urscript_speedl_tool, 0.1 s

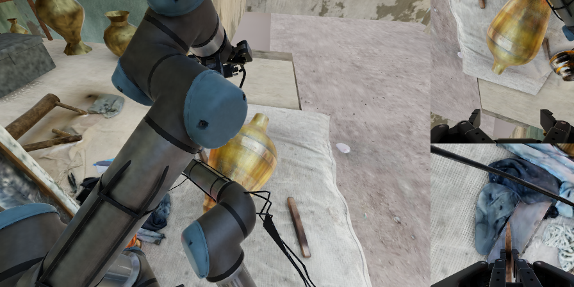R -301 921 553, 0 100 -1, -97 0 -24, 11. L 33 241 528, 28 67 68, -95 29 11, 88. Camera 981, 1 71 71, 100 -1 0

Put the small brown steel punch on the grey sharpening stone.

speedl(in_tool([-0.003, 0.004, 0.033, 0.00, 0.00, 0.00]), a=5) # right
rq_move(255) # right
speedl(in_tool([0.000, 0.000, 0.000, 0.00, 0.00, 0.00]), a=5) # left
rq_move(0) # left
